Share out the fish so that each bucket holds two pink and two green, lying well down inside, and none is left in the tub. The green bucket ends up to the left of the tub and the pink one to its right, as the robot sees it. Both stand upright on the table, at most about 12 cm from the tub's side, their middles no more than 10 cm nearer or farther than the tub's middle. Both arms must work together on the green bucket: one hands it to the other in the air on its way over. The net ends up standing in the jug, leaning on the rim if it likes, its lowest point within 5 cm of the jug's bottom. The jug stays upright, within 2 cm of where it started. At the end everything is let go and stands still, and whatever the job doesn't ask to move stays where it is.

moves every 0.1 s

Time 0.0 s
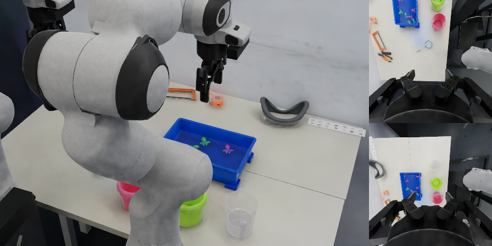C538 R521679509501600502460502408085e473596399 L406679558501600500463501407085e359597449

R499513501500497503461
R497525503500495505461
R496545506501492509464
R494554508501490511473
R494560508502489513482
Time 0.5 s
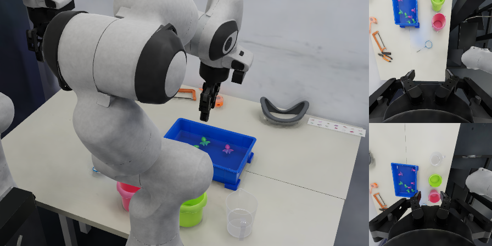C538 R518698510487599502473498404052e480593408 L406679558501600500463501407085e359597449

R495559509502488512490
R494558510502489512500
R494558509501489513500
R494559510501488513500
R496558510501489512500
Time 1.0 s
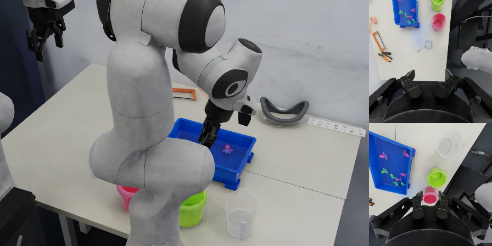C538 R515729513465594499495497400046e495589438 L406679558501600500463501407085e359597449

R495556511502489512500
R495554510502489512500
R497541509501492509500
R498529507501495507500
R498510505501498503500
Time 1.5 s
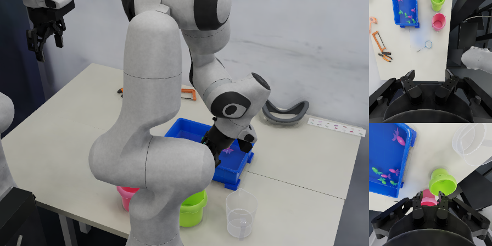C538 R513751517451587494511499401046e500598470 L406679558501600500463501407085e359597449

R500502501
hold
hold
hold
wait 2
R493513499
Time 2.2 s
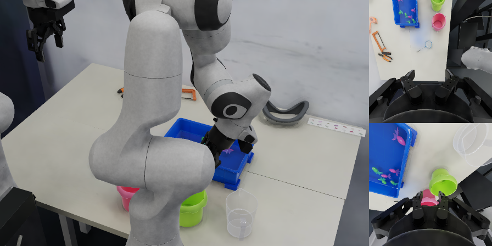C538 R513752517451587494511500401046e500599472 L406679558501600500463501407085e359597449

R486526498
R480538498
R480539499
R485527502
R490519501
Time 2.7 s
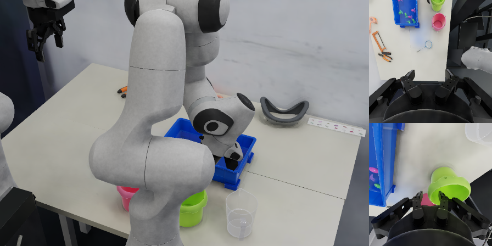C538 R503767516451587493511499401046e500607483 L406679558501600500463501407085e359597449

R497508501501500501460
R500503501501500501460
R501501502501501501460
R500500502501500501466
R499500501500500500475
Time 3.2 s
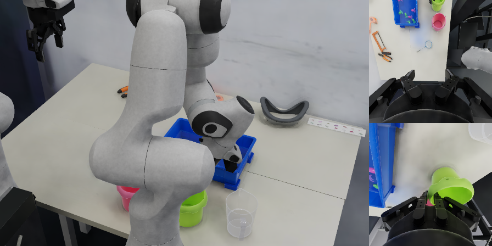C538 R503769516450587494511500401015e500608484 L406679558501600500463501407085e359597449

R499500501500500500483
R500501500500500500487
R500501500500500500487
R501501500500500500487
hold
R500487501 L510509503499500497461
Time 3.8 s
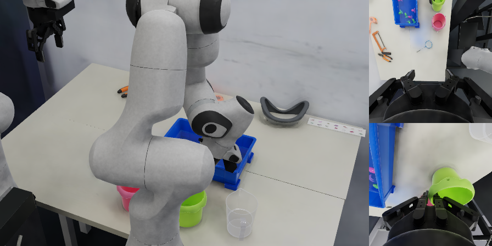C538 R503768516450587494511500401013e500607483 L407679559502600500463501407083e359596451

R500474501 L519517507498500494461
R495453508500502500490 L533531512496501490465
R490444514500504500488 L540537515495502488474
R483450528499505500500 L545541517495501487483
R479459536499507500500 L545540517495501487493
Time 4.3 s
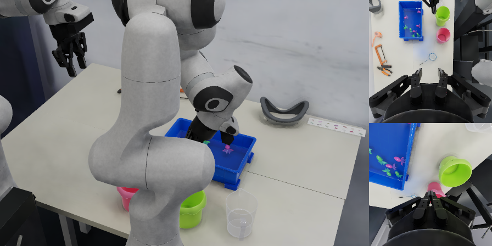C538 R499745526450587499504501400002e496596467 L425697564520598491462500408045e364590467

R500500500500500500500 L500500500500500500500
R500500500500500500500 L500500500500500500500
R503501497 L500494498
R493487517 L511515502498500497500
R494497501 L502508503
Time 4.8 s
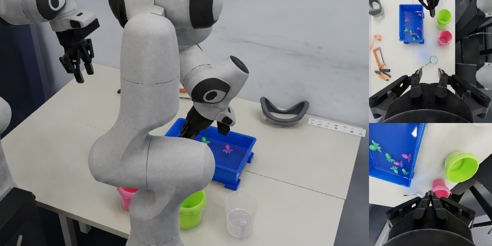C538 R498743530450587500502501400002e495595466 L428700565522597490462500408046e366589474

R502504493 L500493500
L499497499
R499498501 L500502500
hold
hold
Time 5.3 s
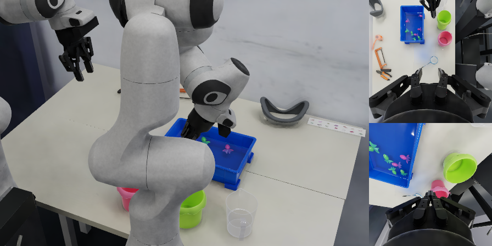C538 R498744529450587499502501400002e496596466 L427699565523597490462500408046e365589473

hold
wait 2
R507505492500498500540
R515510485499497500540
R527519474499495500540
R533524469499494500534
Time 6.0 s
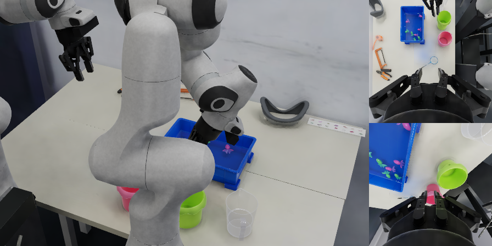C538 R505749520450587496508499400025e498597469 L427699565523597490462500408046e365589473

R514535475499496501525
R492544486500497500517
R480541498501499499509
R483532500
R492517502
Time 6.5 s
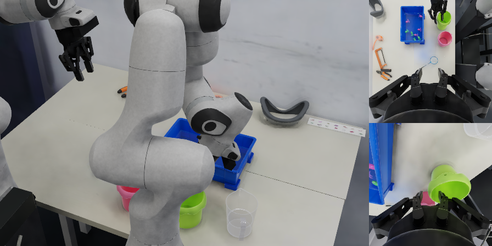C538 R502766514451587493511499401046e500605481 L427699565523597490462500408046e365589473

R494514501
R497510501500500500460
R499505502500500500460
R502500502501500500460
R501500501501500500466
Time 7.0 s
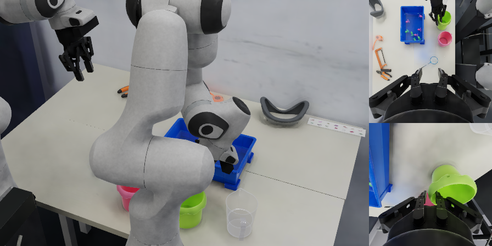C538 R501769514450587494511499401021e501608484 L427699565523597490462500408046e365589473

R500500500500500500475
R500501500500500500484
R500501500500500500487
R500501500500500500487
R500501500500500500487
R500497500
R500493501
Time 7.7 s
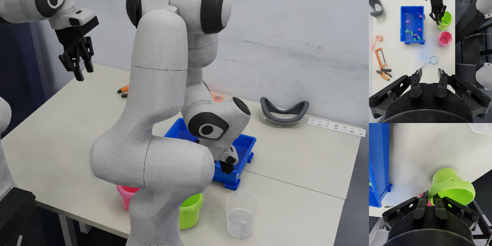C538 R500769515450587494511499401013e501608484 L427699565523597490462500408046e365589473

R500493500
R500496499
hold
hold
hold
hold
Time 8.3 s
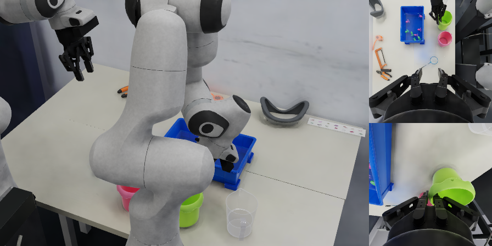C538 R500767514450587494511499401013e500606482 L427699565523597490462500408046e365589473

hold
hold
hold
R500485501 L513506500499501498500
R499471502 L526513500499501496500
R496454518500504500490 L544523502498500494500
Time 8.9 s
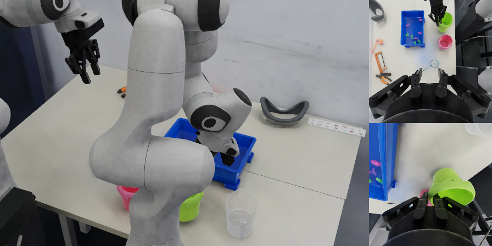C538 R501760517450587494510499400013e499603478 L435702564527596489461500408046e368589478

R493451532500508500490 L553528503497500493500
R491464550500510500490 L559529503496501491500
R490478558500512500490 L559529504497501491500
R490490562500513500490 L555528503497500491500
R489492564500514500490 L554527502497500492500
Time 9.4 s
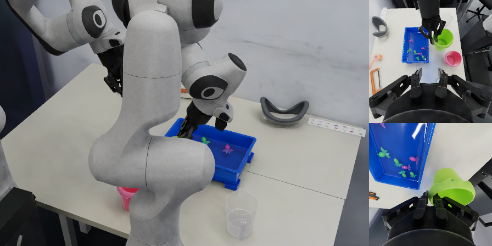C538 R497745545450587505488499401013e495600474 L464717563540590481460499408046e385590497

R489492565500514500490 L543521503498500494500
R489492565500514500490 L531515504499500495500
R489492564500514500490 L513505502
R490490562501513500490 L502501501
R493490548501510500490
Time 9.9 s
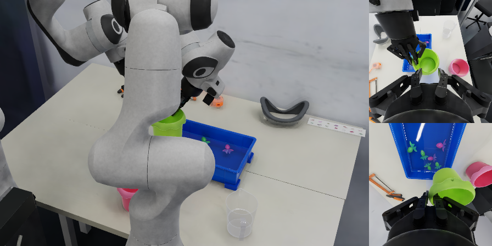C538 R493739577453587517464499407013e493606484 L476722563545587479459500409046e394593504

R495493534500507500490 L498501500
R499498514500504500490 L498501500
R500499505
hold
hold
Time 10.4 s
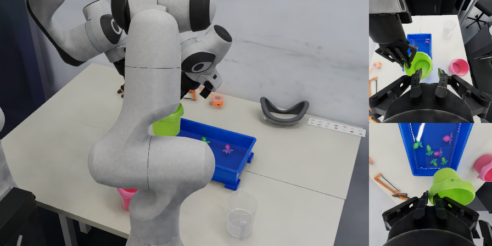C538 R492738584454587519460499408013e493608486 L475722563545587480460500409046e393593504

hold
hold
hold
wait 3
L507512497
L514523493
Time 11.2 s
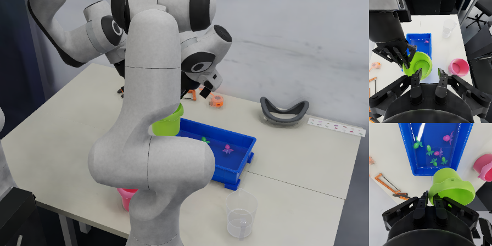C538 R492738584454587520460499409013e493608486 L476725562545587479460499409046e395594505

L519533492
L520532494
L515522498
L511516499
L505507500500500500460
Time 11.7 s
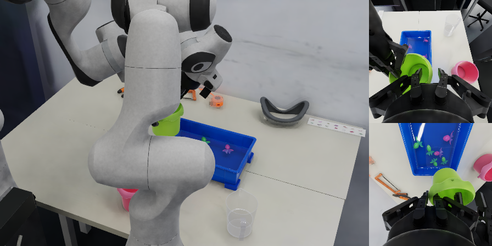C538 R492738584454587520460499409013e493608486 L483738559545587479460499409044e404599511

L502503500500500500460
L501500501500500500460
L501499501500500500467
L500500501500500500476
L500500500500500500485
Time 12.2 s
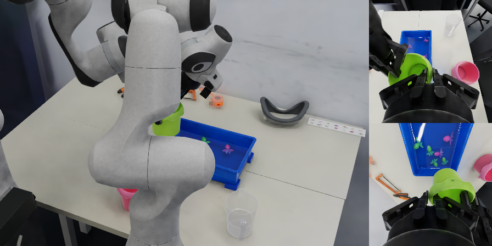C538 R493738584455587520459500409013e493608486 L483738559545587480460499408013e405600511

L500500500500501500487
L500500500500500500487
R499500500500499500527 L500500500500500499487
R499500500500499500527
R499500500499500500526
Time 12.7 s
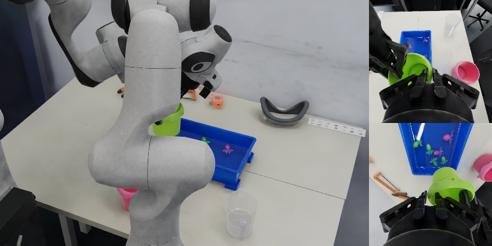C538 R491738583454586519460499408026e493608486 L483738559545587479459499409013e405600511

R503501501500501499518
R508492498500500499510
R511483496
R517467492
R522458490
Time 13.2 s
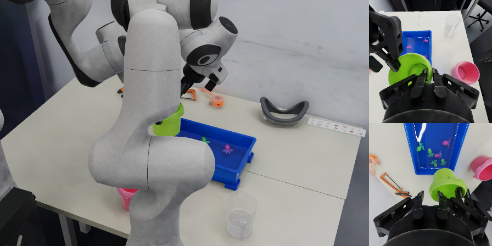C538 R497729582454587520460500408040e494604481 L483738559545587479460499408013e404600511

R527459488
R528465487
R523479489 L489499509
R517487492 L478498518
R508496496 L462507529
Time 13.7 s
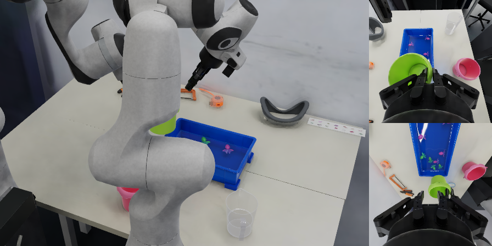C538 R509715577454587519460500408040e496598471 L478738565546587480460500408013e403601514

R502499498 L456516533
L461535530
L469546527
L483552516
L491550510
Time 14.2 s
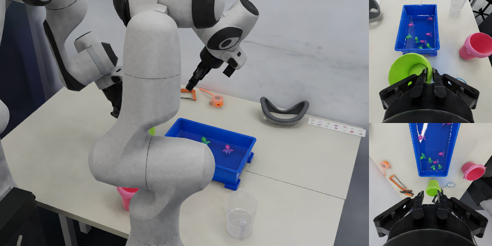C538 R509715576454587519460499408040e496598471 L461758578545587479460499408013e405610528

L500533504
L502520502
L501510502
L499511501
L499509501501500501525
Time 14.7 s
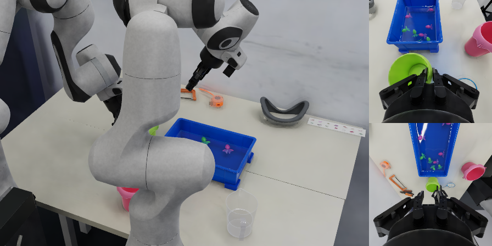C538 R509715576454587519460499408040e496598471 L461768578545587479460499408013e408617534

L501503501501500501525
L501499500500500500524
L500500499500500500515
L499501500500500500507
hold
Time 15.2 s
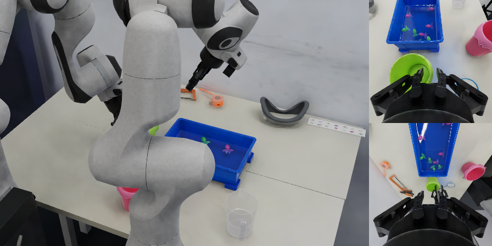C538 R509715576454587519460499408040e496598471 L461768578545587480460500408038e408616534

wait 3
R493508490500497500506 L494489502
R486516480500494500506 L488478505
R476527465500490500500 L477462508500504501500
R471531459501487501500 L470456510501507501500
R468534454501486501500 L467473511502517503500
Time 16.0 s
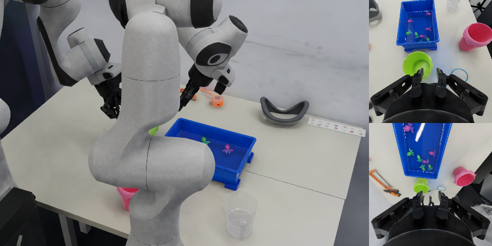C538 R497726561451587510477498403046e495597469 L452754583543588478451502413038e402609529

R469534456501487500500 L469493509504526505500
R468533456501487500500 L473509510505528507500
R468533456501486501500 L476508511506528506500
R470533457501487501500 L475505510505528506500
R471533459500488500500 L474506511505528506500
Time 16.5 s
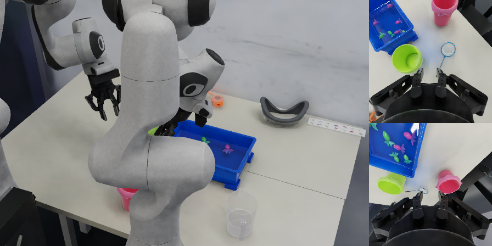C538 R480744537450586498502499400046e491597469 L438756589520594471413503450038e401610531

R476527469500490500500 L475507512505527505500
R482519478501493500500 L476507510505526505500
R494508493501497501500 L481504508504520504500
R499502498 L486503506503514503500
R501500503 L494501503502507502500
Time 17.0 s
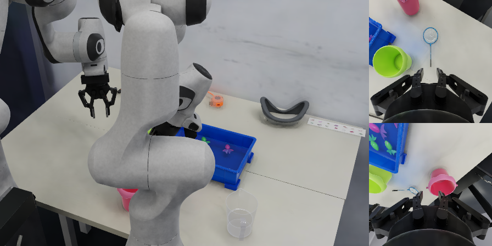C538 R474751529450587494511499401046e490598472 L428758593504596474401500485038e402611532

L497501501
hold
hold
hold
hold
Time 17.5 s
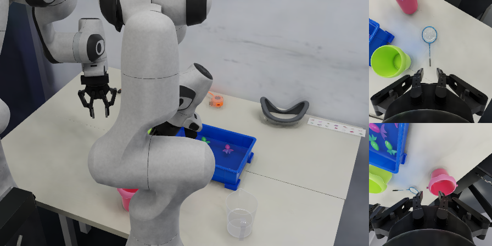C538 R474751530450586493511499401046e490598472 L428759593503597474401499486038e403612532

hold
hold
R496500501500494500500 L500513497
R493500503500488500500 L501528494
R486502505500481500500 L503548490
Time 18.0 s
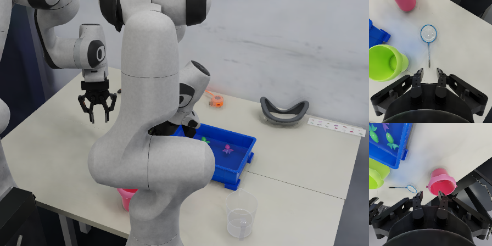C538 R472751530451586487524500403046e489600474 L428766591502597475401498486038e404615535

R483505505500475500500 L505556489
R478521499500481499500 L504543492
R476534494500489499500 L503528495
R481537489500495500500 L503514498
R485529494 L502514498
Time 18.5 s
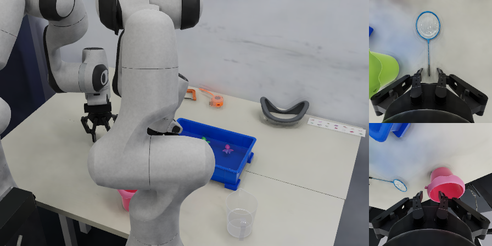C538 R461764528456586474548498412046e486608485 L429783587502597475401498486038e408625542

R491516499 L502510499499499499462
R492513497 L502504500499499499462
R495507498501501500460 L501499502500500499466
R498503500501501500460 L500500500500500499475
R500499502501500500460 L500500500500500500484
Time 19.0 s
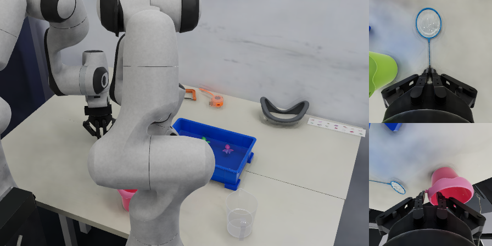C538 R459769527456586475548499412029e485611489 L429785587503597474401499485006e408627543

R499499501500500500466 L501500500500500500493
R499499500500500500475 L501500500500500500495
R499499500500500500484 L501500500500500500495
R500499500500500500487 L500500500500500500495
R500499500500500500487
R500485500500500499487
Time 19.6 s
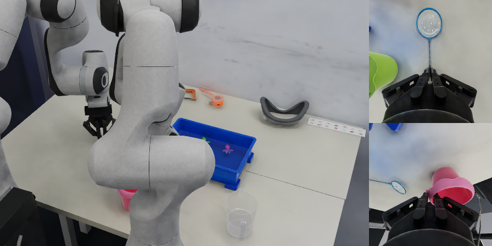C538 R459768527456586475548499412013e486610487 L429785587503597474401499485005e408627543

R501472500
R509452502500499500490
R517444503500498500490
R530444505499496500490
R536448506499495500490
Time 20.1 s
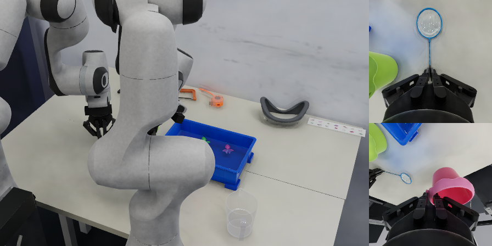C538 R468743529457587474551500414013e488597471 L429785587503597474401499485005e408627543

R544457509499494500490
R547461512499493500490
R552471513499492501490
R556478514499492501490
R560488514499492501490
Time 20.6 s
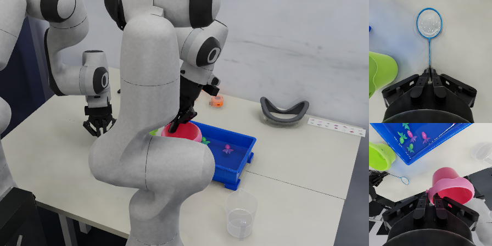C538 R496726534461586469562500422013e495595465 L429785587503597474401499485005e408627543

R559492516499491500490
R559497517500491500490
R559500516500491500490
R561506515499491501490
R560509516499491501490
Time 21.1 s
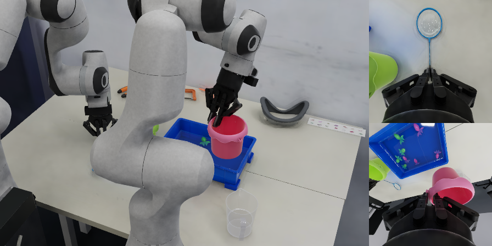C538 R528726540467587463574500433013e504603476 L429785587503597474401499485005e408627543

R557517517499491501490
R556521516500491500490
R550533514499492500490
R546540513499494501490
R540547511499494501490
